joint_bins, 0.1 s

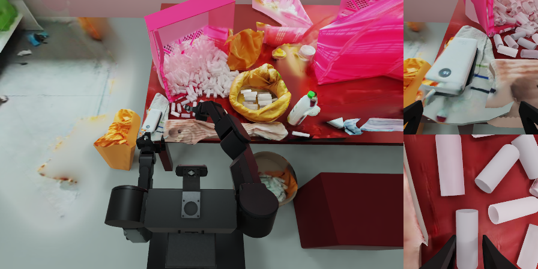R joints -62 -4 52 -20 6 46 21, 642 -1 22, 37 29 -88, 93 -13 35, 27. L joints -3 -5 2 104 6 0 -31, 450 239 81, 94 1 -35, 1 -100 1, 99. Camera -144 -30 1198, 48 0 -88, 2 -100 0

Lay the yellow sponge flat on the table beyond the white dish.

129 129 127 125 127 129 128 66 128 128 128 128 128 128 128 253
